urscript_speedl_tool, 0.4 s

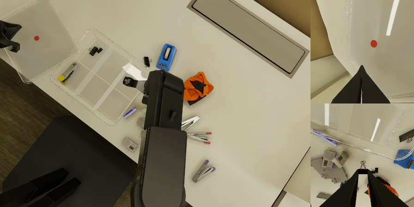R 3 763 124, 0 100 0, 30 0 95, 21. L -515 779 386, 42 71 56, -43 70 -57, 0. Camera 832, 0 99 12, 100 0 0

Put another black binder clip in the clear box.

speedl(in_tool([0.123, 0.033, -0.034, -0.08, 0.06, 0.18]), a=5) # right
rq_move(227) # right
speedl(in_tool([0.000, 0.000, 0.000, 0.00, 0.00, 0.00]), a=5) # left
rq_move(255) # left
